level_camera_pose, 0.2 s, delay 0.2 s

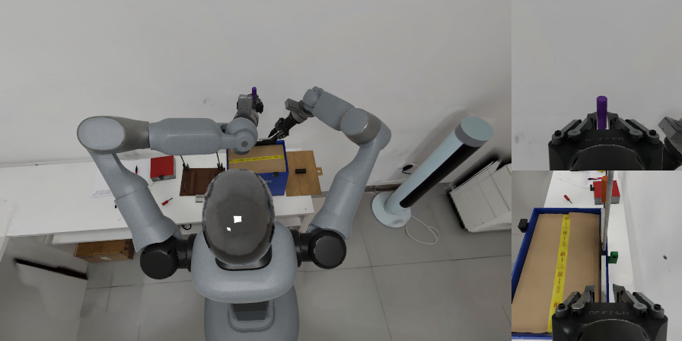R 65 1042 767, -58 81 -4, -7 0 100, 28. L -8 750 755, 12 38 92, 99 1 -14, 17. Camera 1323, 0 87 50, 100 0 0
R516761442442581496493500600028 L498688439512538592599501486017

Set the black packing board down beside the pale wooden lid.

R514762441442581495493501600000 L498688439512537592599501486000
